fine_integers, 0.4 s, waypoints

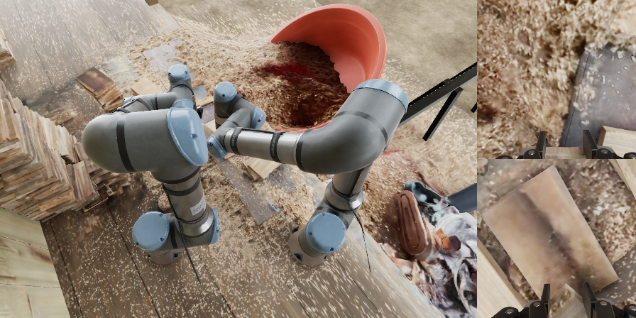R 415 61 48, 0 3 -100, -100 -3 0, 36. L 489 208 48, -2 -2 -100, 73 -68 0, 42. Camera -181 16 984, 48 -2 -88, 1 -100 2
41538,6118,4815,-22439,21719,382,3632,48934,20821,4768,28709,12457,-455,4205

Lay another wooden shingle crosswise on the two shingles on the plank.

41829,4597,4870,-21056,22933,424,361,50599,17895,4617,29348,10720,-565,4231
